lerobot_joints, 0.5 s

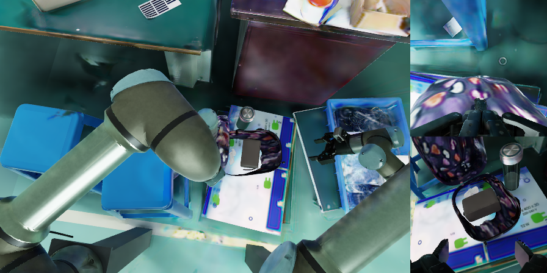R joints 49 -15 91 -138 -67 66, 511 -436 417, -7 59 -81, 92 -29 -28, 87. L joints 48 -10 94 -176 -92 42, 501 15 375, 1 -5 -100, 99 11 0, 1. Camera 230 1 1530, 24 3 -97, 14 -99 1
{"right_j1.pos": 48.5, "right_j2.pos": -14.9, "right_j3.pos": 91.0, "right_j4.pos": -137.8, "right_j5.pos": -67.1, "right_j6.pos": 65.5, "right_grip.pos": 99, "left_j1.pos": 47.5, "left_j2.pos": -10.1, "left_j3.pos": 94.1, "left_j4.pos": -176.4, "left_j5.pos": -92.1, "left_j6.pos": 41.6, "left_grip.pos": 1}

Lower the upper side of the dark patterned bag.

{"right_j1.pos": 48.5, "right_j2.pos": -14.9, "right_j3.pos": 91.0, "right_j4.pos": -137.8, "right_j5.pos": -67.1, "right_j6.pos": 65.5, "right_grip.pos": 99, "left_j1.pos": 41.5, "left_j2.pos": -5.0, "left_j3.pos": 81.3, "left_j4.pos": -173.1, "left_j5.pos": -95.2, "left_j6.pos": 35.3, "left_grip.pos": 0}
